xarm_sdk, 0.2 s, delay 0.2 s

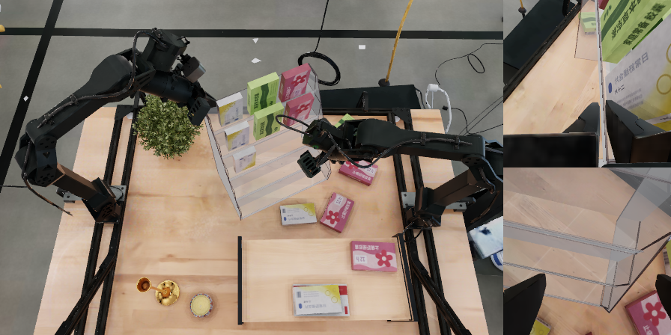R 138 -150 192, 43 24 -87, 62 -78 10, 78. L 195 126 323, 15 -71 -69, -86 -44 27, 3. Camera -291 17 1058, 39 2 -92, 2 -100 -1
right.set_servo_cartesian([138.3, -150.1, 192.2, 173.7, -28.9, 41.4])
right.set_gripper_position(836)
left.set_servo_cartesian([195.5, 126.3, 322.9, 158.6, -42.2, -48.1])
left.set_gripper_position(32)

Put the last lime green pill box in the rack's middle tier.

right.set_servo_cartesian([195.5, -248.8, 160.5, 177.7, -7.8, 45.4])
right.set_gripper_position(850)
left.set_servo_cartesian([195.7, 126.5, 322.9, 158.7, -42.2, -48.2])
left.set_gripper_position(0)
